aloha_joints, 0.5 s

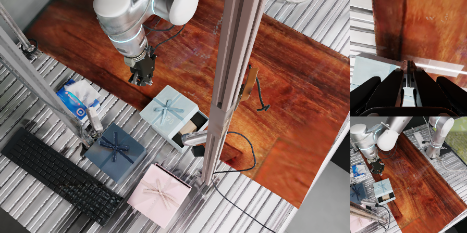R joints 10 -30 -2 100 15 40 77, 623 37 110, -1 19 -98, -98 -20 -3, 0. Camera 986 424 1370, -24 -18 -95, -60 80 0
[0.174, -0.519, -0.034, 1.751, 0.270, 0.697, 1.349, 0.00]

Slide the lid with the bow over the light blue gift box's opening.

[0.188, -0.545, -0.053, 1.731, 0.294, 0.712, 1.455, 0.00]
